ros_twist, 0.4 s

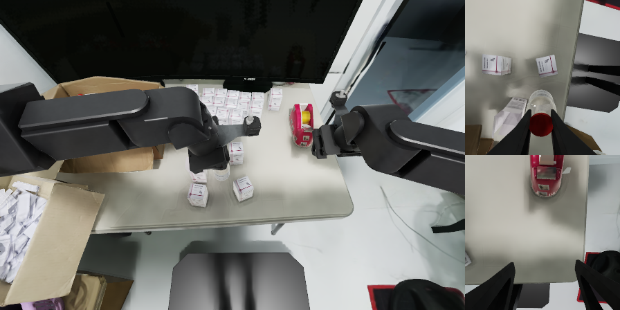R 485 -213 149, 26 1 -97, 7 -100 1, 65. L 429 50 193, 4 -29 -96, -99 -17 1, 21. Base. Camera 220 25 591, 49 0 -87, -1 -100 0

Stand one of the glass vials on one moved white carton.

right_twist: {linear: {x: 0.000, y: 0.000, z: 0.000}, angular: {x: 0.00, y: 0.00, z: 0.00}}
right_gripper: {position: 0.067}
left_twist: {linear: {x: -0.040, y: -0.021, z: -0.048}, angular: {x: 0.01, y: 0.04, z: -0.03}}
left_gripper: {position: 0.017}
cmd_vel: {linear: {x: 0.000, y: 0.000}, angular: {z: 0.000}}
